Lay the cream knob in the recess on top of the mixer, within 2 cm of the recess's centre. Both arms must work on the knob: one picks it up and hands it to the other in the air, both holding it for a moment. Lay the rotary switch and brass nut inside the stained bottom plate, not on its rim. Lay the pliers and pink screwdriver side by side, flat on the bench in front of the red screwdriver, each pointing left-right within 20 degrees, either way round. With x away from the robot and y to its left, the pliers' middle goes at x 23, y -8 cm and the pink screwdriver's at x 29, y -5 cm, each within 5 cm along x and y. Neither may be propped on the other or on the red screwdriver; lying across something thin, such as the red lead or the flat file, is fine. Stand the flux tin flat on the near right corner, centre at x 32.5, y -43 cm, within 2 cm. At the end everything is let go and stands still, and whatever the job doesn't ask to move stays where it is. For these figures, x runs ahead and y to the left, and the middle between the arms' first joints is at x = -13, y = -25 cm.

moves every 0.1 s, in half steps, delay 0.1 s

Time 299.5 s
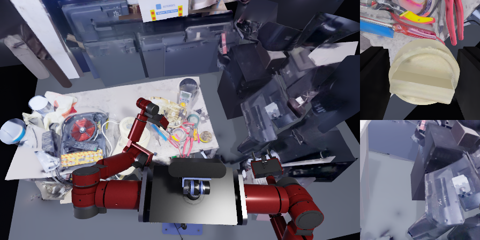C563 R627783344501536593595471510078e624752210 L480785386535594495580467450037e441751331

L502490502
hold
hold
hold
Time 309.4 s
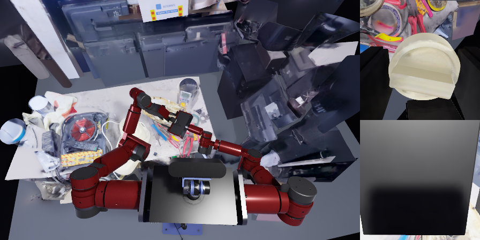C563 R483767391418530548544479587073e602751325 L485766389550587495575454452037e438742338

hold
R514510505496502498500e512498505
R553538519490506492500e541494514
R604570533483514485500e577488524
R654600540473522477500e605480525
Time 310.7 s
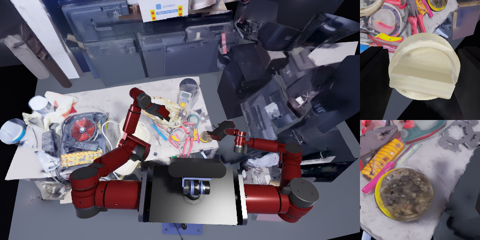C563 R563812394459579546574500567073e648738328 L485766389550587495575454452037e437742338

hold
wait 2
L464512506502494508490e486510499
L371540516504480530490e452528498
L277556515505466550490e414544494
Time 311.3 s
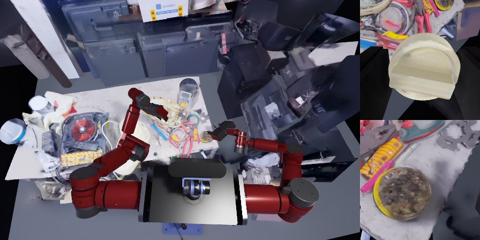C563 R563812394459579546574500567073e649738328 L477768390544590498580460455037e434744338

L234550499505458560490e395548487
L261528478503460554490e403540481
L347510474502474534490e435524485
L440502489501490514490e472510493
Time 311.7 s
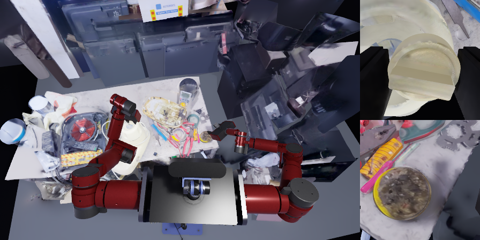C563 R563812394459579546574500567073e649738328 L428776389506600508598496479037e417751336

L490502499
hold
hold
hold
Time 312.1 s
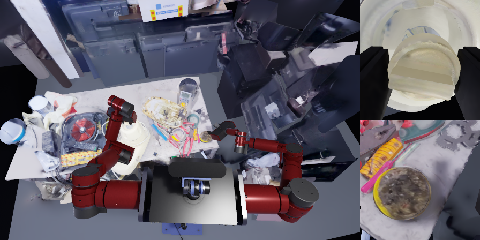C563 R563812394459579546574500567073e649738328 L424776388501600508598500482037e413753335

L500512500
L500524500
L500526498
L500524498
L498522498
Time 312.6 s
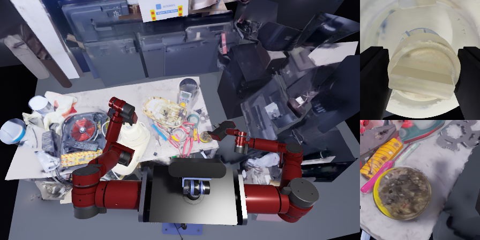C563 R563812394459579546574500567073e649738328 L424780388502600509598500482037e413755333

L498518498
L500514500
L500506500500502500514
L500502498500502500513
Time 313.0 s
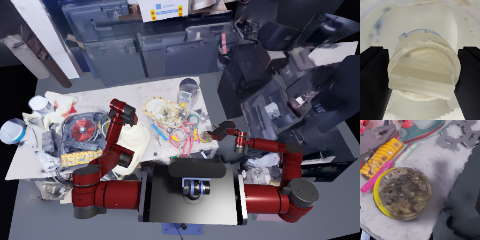C563 R563812394459579546574500567073e649738328 L424784388502600508598500482039e413756332

L500500500500500500508
hold
L500488500
L500476500
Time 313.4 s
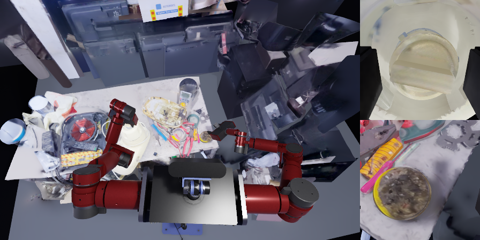C563 R563812394459579546574500567073e649738328 L424783388501600508598500482050e412756332

L500472502
L500472502
L502474500500500500490
L502476500500500500490
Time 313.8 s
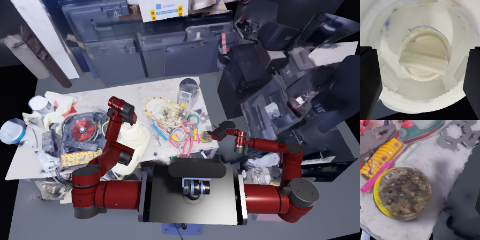C563 R563812394459579546574500567073e649738328 L424778388501600508598500482046e413753334

L502486502
L502496502
hold
hold
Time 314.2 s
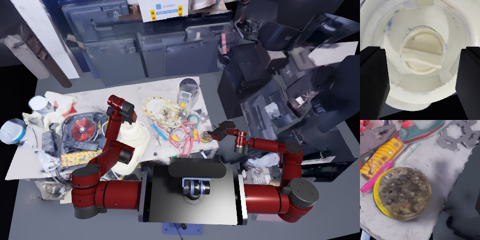C563 R563812394459579546574500567073e649738328 L424775388501600508598500482040e414752336

L512504501500510500500e504500500
L546510500500540506500e512500501
L586518496499570510500e524500503
L607526487499586512500e532500502
L609528479497590514500e534500502
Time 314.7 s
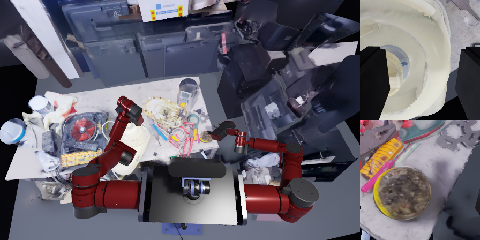C563 R563812394459579546574500567073e649738328 L437778388499600508584505445040e417752336

L593524477497576512500e532498502
L557516483500546508500e520500499
L520506493500516502500e508500500
L504502498
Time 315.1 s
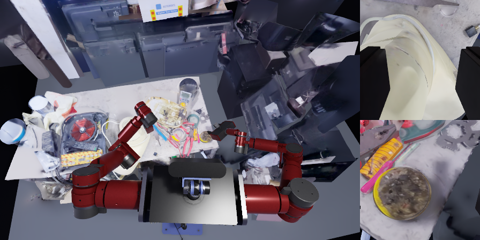C563 R563812394459579546574500567073e649738328 L453782384496600508550509414040e422752336

hold
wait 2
L502512498500506502500e498504498
L508544494498522502500e489516487
L513586485496538504500e479532475
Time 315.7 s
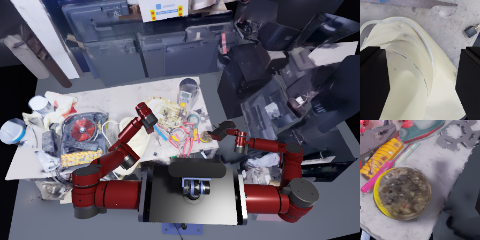C563 R563812394459579546574500567073e649738328 L454785384496600508545509411040e422753335

L517622471496550506500e470544462
L518644451492560504500e464550454
L515652431490566503500e463552446
L512648417490564501500e465548444
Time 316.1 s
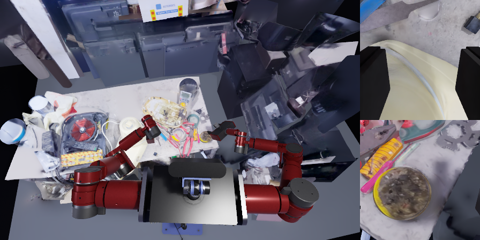C563 R563812394459579546574500567073e649738328 L459812376498600506504507400040e416762327

L510632410490558499500e467540448
L506602420490546499500e474528459
L501562446494526500500e485516475
L499524480498508500500e495506490
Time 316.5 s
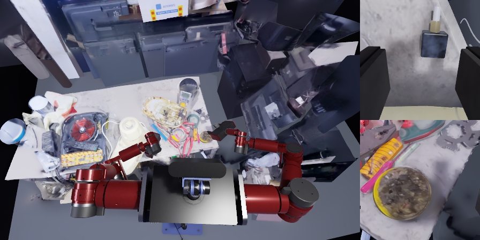C563 R563812394459579546574500567073e649738328 L462836360500600501466501406040e410769318

L498504496
hold
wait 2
L500512500500502500500
L500524500
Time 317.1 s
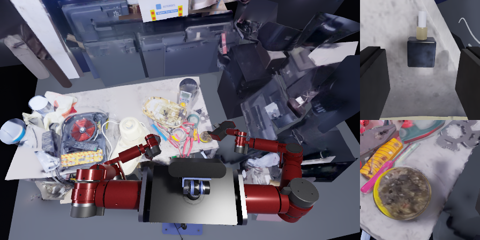C563 R563812394459579546574500567073e649738328 L462838359500600500463500407040e410770316

L500526500500504500500e521514479
L500522500e525516473
L504520494498502500500
L502514496
